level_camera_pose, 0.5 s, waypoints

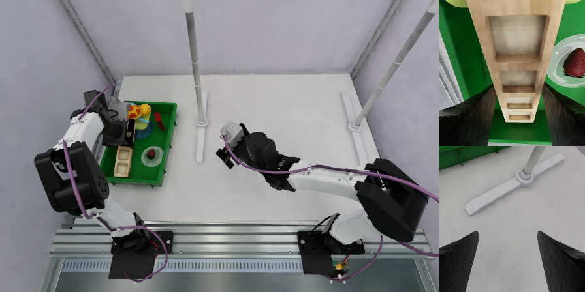R 1 703 410, -66 33 68, 64 -23 73, 72. L -383 764 453, 2 93 36, 100 1 -8, 54. Camera 847, -3 87 50, 100 4 0
R500676353434533568564477573072 L404691363502593536600501492054

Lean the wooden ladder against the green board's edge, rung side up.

R500676353434533568564477573073 L405694364504592538600500491013
